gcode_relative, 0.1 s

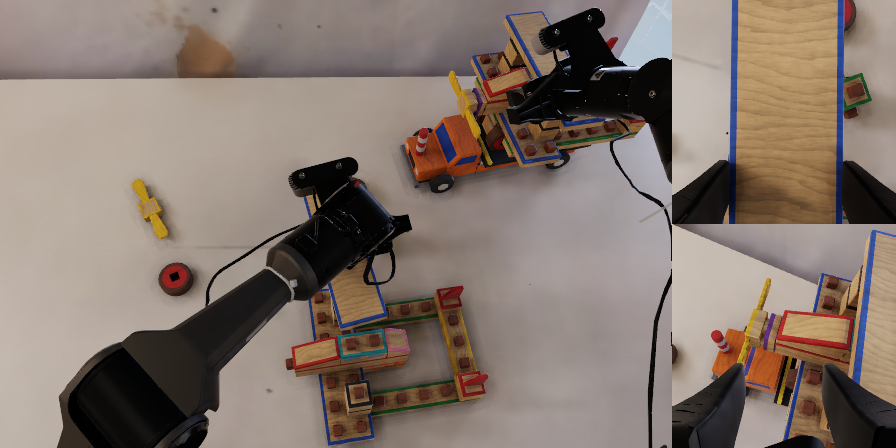R 536 -218 253, 64 32 -70, 46 -89 1, 44. L 355 38 153, 34 5 -94, 25 -97 4, 63. Camera 10 47 845, 48 0 -88, -1 -100 0

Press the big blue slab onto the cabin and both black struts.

T1 G91 G1 X8.3 Y-16.9 Z-0.8 A1.4 B-0.3 C-3.0 S45.7
T2 G91 G1 X-25.0 Y-5.4 Z-0.4 A0.3 B0.5 C-1.7 S23.0
